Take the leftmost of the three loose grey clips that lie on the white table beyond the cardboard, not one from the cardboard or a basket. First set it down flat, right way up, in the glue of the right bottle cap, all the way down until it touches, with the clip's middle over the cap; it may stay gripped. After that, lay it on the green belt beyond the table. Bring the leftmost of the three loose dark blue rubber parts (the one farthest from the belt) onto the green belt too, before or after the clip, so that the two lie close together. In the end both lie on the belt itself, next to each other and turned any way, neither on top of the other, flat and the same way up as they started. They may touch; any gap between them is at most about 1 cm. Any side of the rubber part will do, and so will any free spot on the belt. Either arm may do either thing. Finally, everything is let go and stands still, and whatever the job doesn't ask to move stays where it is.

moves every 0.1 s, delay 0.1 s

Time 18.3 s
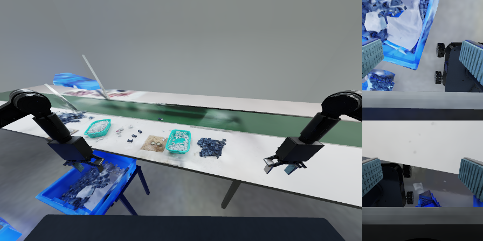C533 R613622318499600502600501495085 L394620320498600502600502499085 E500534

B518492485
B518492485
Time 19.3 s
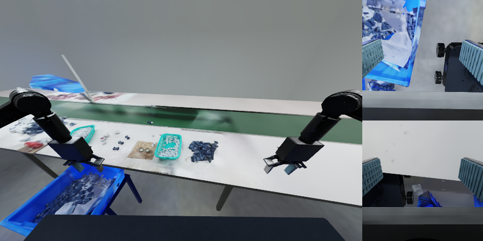C533 R609617318499600502600501494085 L390615323498600502600502498085 E500534

B518492485
B518492485
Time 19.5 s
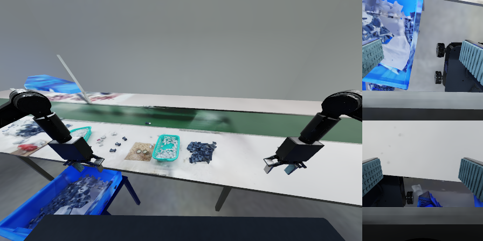C533 R611617318499600502600501494085 L392616322498600502600502498085 E500534

B517492486
B517492485
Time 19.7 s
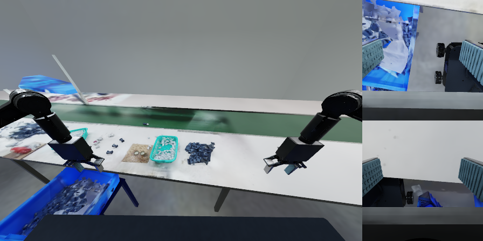C532 R613620318499600502600501494085 L394618322498600502600502498085 E500534

B517492485
B517492485
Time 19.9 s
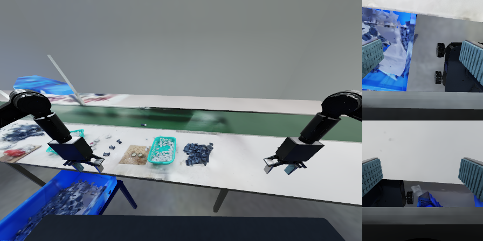C533 R611620318499600502600501494085 L392619321498600502600502498085 E500534

B518492485
B518492485
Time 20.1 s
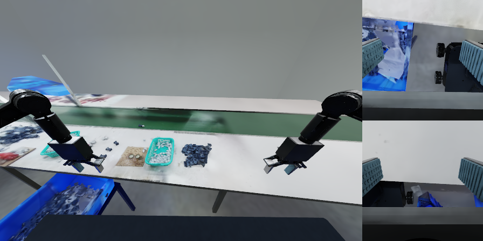C532 R613618318499600502600501494085 L394617321498600502600502498085 E500534

B518492485
B518492485
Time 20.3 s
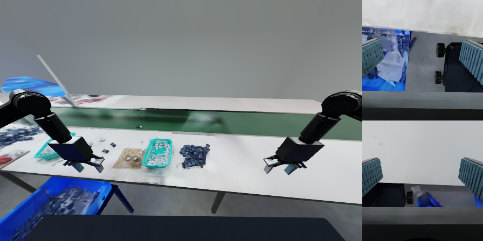C533 R611621317499600502600501495085 L392619321498600502600502498085 E500534

B517492485
B517493485
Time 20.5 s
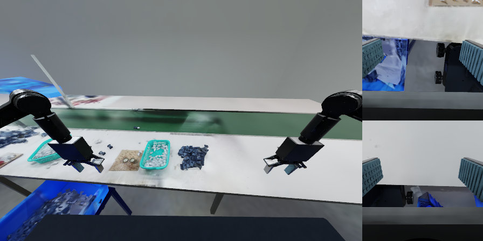C533 R614621318499600502600501495085 L395620321498600502600502498085 E500534

B517493485
B517493485
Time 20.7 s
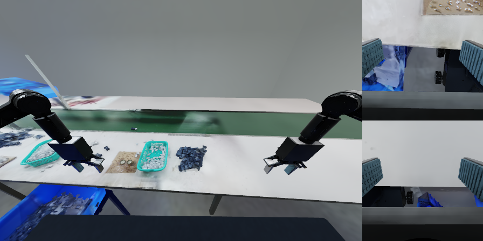C533 R613618320499600502600501495085 L394617322498600502600502499085 E500534

B518492485
B518492485
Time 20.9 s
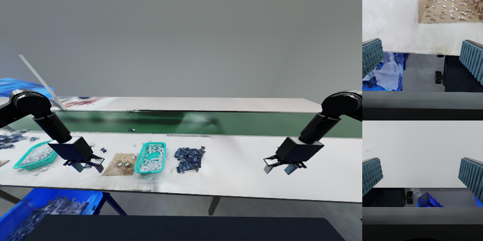C532 R615620322499600502600501494085 L396619326498600502600502498085 E500534

B518492485
B518492485
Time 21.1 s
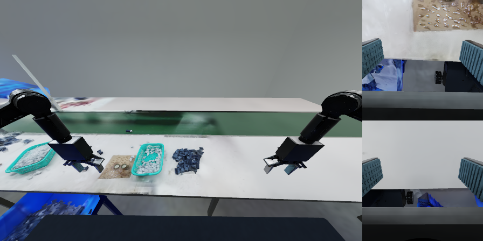C533 R610621322499600502600501495085 L391619326498600502600502498085 E500534

B517492485
B517492485
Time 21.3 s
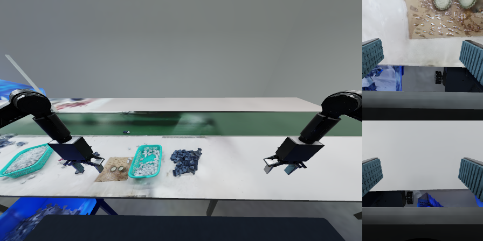C532 R608619316499600502600501495085 L389617318498600502600502499085 E500534

B517492485
B517492485
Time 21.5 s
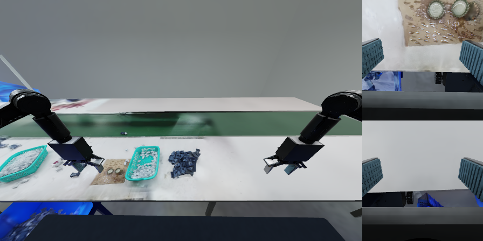C533 R612625319499600502600501494085 L393623323498600502600502498085 E500534

B518493485
B518493485
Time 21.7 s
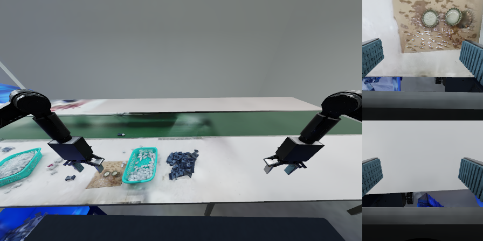C533 R614620317499600502600501494085 L395619322498600502600502498085 E500534

B518493485
B518492485
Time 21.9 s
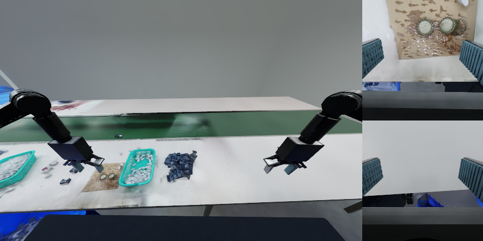C533 R613621318499600502600501495085 L394620321498600502600502498085 E500534

B517492485
B513494489
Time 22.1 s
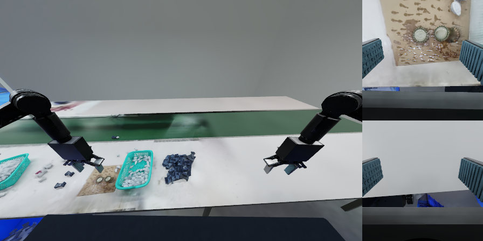C533 R612620319499600502600501494085 L394618322498600502600502498085 E500534

B508496493
hold
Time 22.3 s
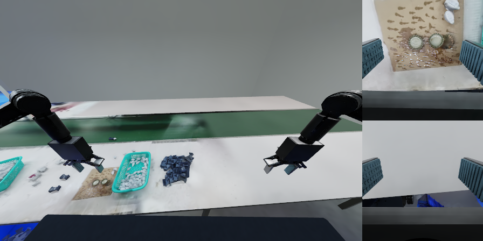C533 R613624318499600502600501495085 L394622319498600502600502499085 E500534

hold
hold
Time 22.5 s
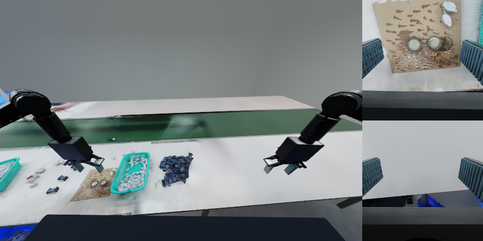C532 R611620320499600502600501495085 L392618322498600502600502499085 E500534

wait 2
L500501503500498500500
L499502510500492499500
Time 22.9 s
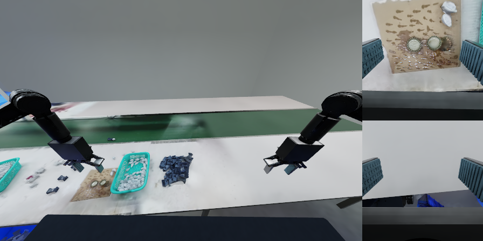C532 R611620320499600502600501495085 L392618322498600502600502500085 E500534

L499503519500485499500
L499506527499479499500
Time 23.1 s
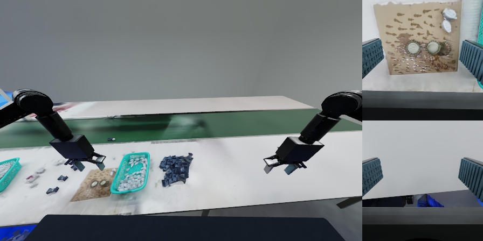C532 R611620320499600502600501495085 L392619326499600502599501512085 E500534

L500508534499475499500
L501511537499473499500
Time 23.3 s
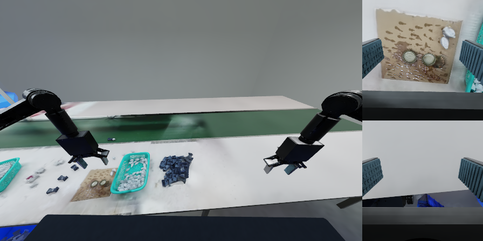C532 R611620320499600502600501495085 L392621333499600501595500532085 E500534

L502513537499472499500
L502515535499473500500
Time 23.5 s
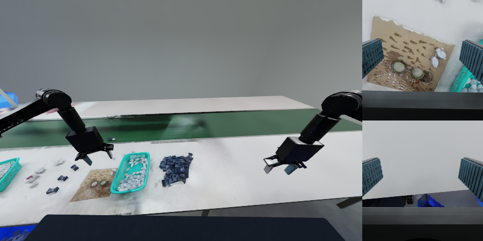C532 R611620320499600502600501495085 L392623342500600501585500552085 E500534

L503516531500475500500
L504515527500478500500
